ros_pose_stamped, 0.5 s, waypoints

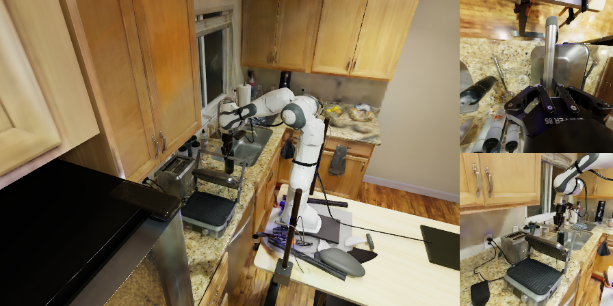R 466 -124 322, -5 22 -97, 0 98 22, 22. Camera -59 1104 1226, 32 -78 -55, -93 -38 0
pose: {position: {x: 0.4655, y: -0.1243, z: 0.3216}, orientation: {x: 0.001, y: -0.994, z: -0.111, w: 0.025}}
gripper: {position: 0.0215}

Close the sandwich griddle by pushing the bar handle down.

pose: {position: {x: 0.4670, y: 0.0320, z: 0.3356}, orientation: {x: -0.003, y: -1.000, z: -0.020, w: 0.003}}
gripper: {position: 0.0000}
